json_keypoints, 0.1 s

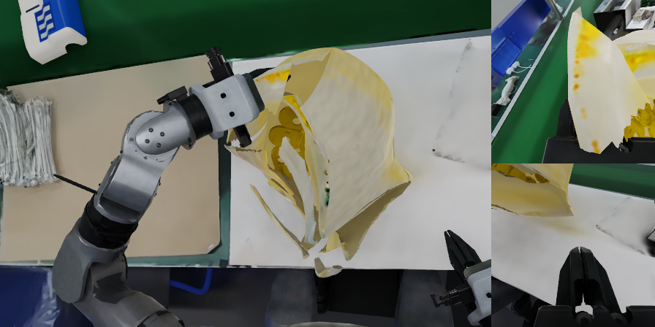R 156 -130 80, 84 39 -38, 42 -91 0, 0. L 339 80 244, 54 -74 -41, -82 -35 -44, 5. Camera 152 -11 711, 16 27 -95, 5 -96 -26
{"right": {"points": [55.5, -176.6, 125.4, 152.0, -121.1, 79.5, 160.4, -139.2, 79.6]}, "left": {"points": [274.5, 168.6, 293.4, 328.5, 75.7, 238.4, 349.2, 84.6, 249.6]}}

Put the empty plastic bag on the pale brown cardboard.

{"right": {"points": [55.6, -176.4, 125.6, 152.1, -120.8, 79.7, 160.5, -139.0, 79.8]}, "left": {"points": [261.3, 158.0, 293.3, 329.7, 71.5, 244.8, 343.9, 77.9, 257.4]}}
